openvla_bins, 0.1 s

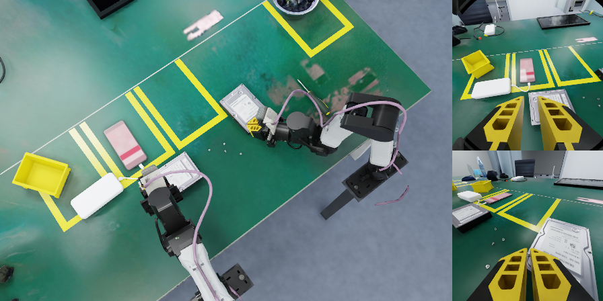R 77 -77 1451, -90 -19 40, 32 -90 30, 4. L -203 85 1274, -44 -54 72, 86 -48 16, 20. Camera 1413, 0 -30 -95

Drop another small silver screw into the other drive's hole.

129 128 129 128 129 128 0 128 128 128 128 128 128 55
